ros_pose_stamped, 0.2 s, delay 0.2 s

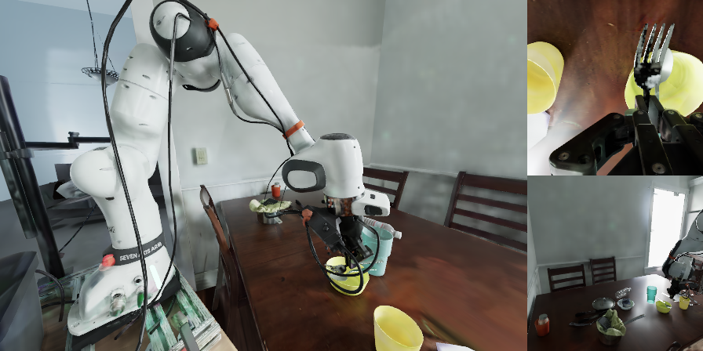R 389 -428 119, 18 -9 -98, 52 85 2, 11. Camera -46 -545 457, 69 69 -22, 70 -71 -4
pose: {position: {x: 0.3893, y: -0.4280, z: 0.1194}, orientation: {x: 0.271, y: 0.957, z: -0.019, w: 0.100}}
gripper: {position: 0.0105}

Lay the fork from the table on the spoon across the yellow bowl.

pose: {position: {x: 0.4106, y: -0.4216, z: 0.0894}, orientation: {x: 0.278, y: 0.955, z: -0.029, w: 0.102}}
gripper: {position: 0.0004}
